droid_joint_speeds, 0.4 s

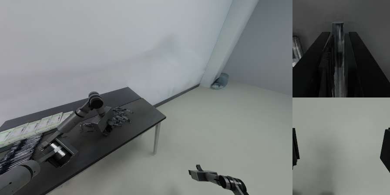R joints 118 -91 -59 -79 11 52 -9, 530 -389 -291, 34 3 -94, -1 -100 -3, 72. L joints -4 69 -60 -79 -45 120 49, 693 277 54, 0 0 -100, -97 23 0, 8. Base. Camera 331 0 588, 82 0 -57, 0 -100 -1

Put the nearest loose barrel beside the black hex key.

[0.00, 0.00, 0.00, 0.00, 0.00, 0.00, 0.00, 0.00, 0.09, -0.31, -0.36, -0.02, 0.07, 0.10, -0.47, 0.92, 0.000, 0.000, 0.000]
